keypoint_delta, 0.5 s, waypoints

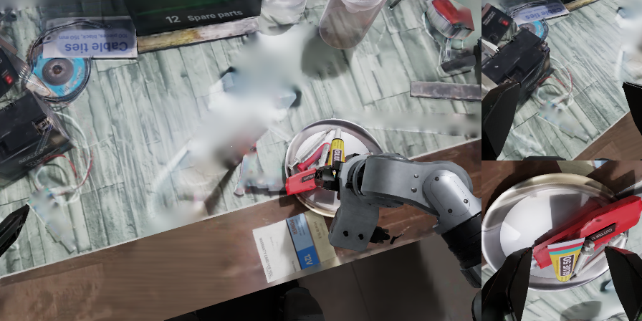R 153 648 115, -9 98 15, -97 -13 22, 55. L -287 523 69, 30 59 74, 94 -5 -35, 82. Camera 713, 1 98 22, 100 -1 0

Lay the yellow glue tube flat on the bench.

R500495504494500506503499505 L500500500
